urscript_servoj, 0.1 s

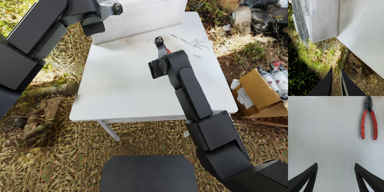R joints -21 -1 23 -92 -3 -3 76, 608 -44 110, 56 17 -81, 35 -94 5, 67. L joints 55 -30 -45 90 17 -32 -89, 684 217 266, 65 29 -70, -64 -28 -71, 15. Torso joints 100. Base. Camera 219 25 546, 50 0 -87, 0 -100 0
servoj([-0.3705, -0.0221, 0.3930, -1.5986, -0.0593, -0.0445, 1.3333]) # right
rq_move(83) # right
servoj([0.9607, -0.5219, -0.7926, 1.5702, 0.2941, -0.5663, -1.5541]) # left
rq_move(218) # left
set_torso([0.100])
set_base([0.000, 0.000, 0.0000])

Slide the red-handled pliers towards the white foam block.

rq_move(84) # right
set_base([0.010, -0.003, 0.0000])
